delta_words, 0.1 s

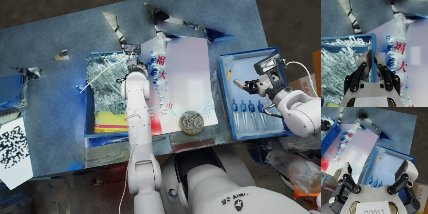R 268 660 204, -39 57 72, 89 2 46, 126. L -176 814 314, -11 69 72, 99 12 4, 4. Camera 896, -9 99 12, 100 9 0

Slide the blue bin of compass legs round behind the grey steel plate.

L right 23 up 6 away 7 tipaway 1 cw 1 tipright 1 close 4
